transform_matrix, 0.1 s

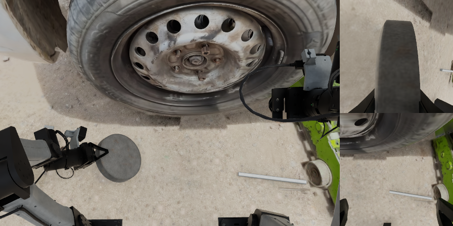R 270 -291 466, 45 0 -89, 1 -100 0, 98. L 257 239 118, 31 -66 -69, 14 -68 72, 34. Camera 20 -16 981, 41 1 -91, -1 -100 -2
right matrix: 0.890 0.013 0.455 0.270 0.013 -1.000 0.001 -0.291 0.455 0.005 -0.891 0.466; gripper: 0.098
left matrix: 0.941 0.142 0.307 0.257 0.318 -0.681 -0.660 0.239 0.115 0.719 -0.686 0.118; gripper: 0.034

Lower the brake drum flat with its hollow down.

right matrix: 0.890 0.013 0.455 0.270 0.013 -1.000 0.002 -0.291 0.455 0.005 -0.890 0.466
left matrix: 0.949 0.021 0.314 0.259 0.278 -0.525 -0.805 0.255 0.148 0.851 -0.504 0.098; gripper: 0.000
